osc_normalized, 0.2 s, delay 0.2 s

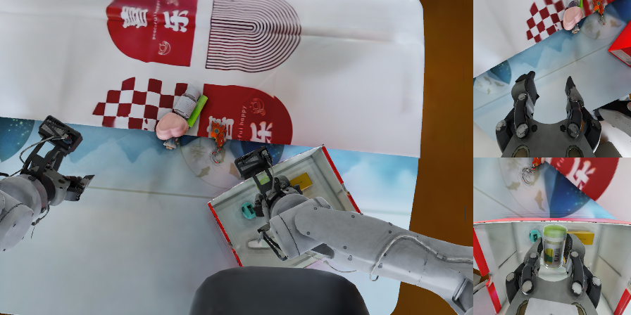R 355 -25 73, 35 22 -91, 54 -84 0, 43. L 350 354 191, 45 -21 -87, -43 -90 0, 54. Camera 189 32 1287, 19 2 -98, 8 -100 0

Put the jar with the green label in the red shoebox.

[0.001, 0.002, -0.001, 0.001, -0.007, -0.007, 0.09, 0.000, 0.000, 0.000, 0.000, 0.000, 0.000, 0.10]
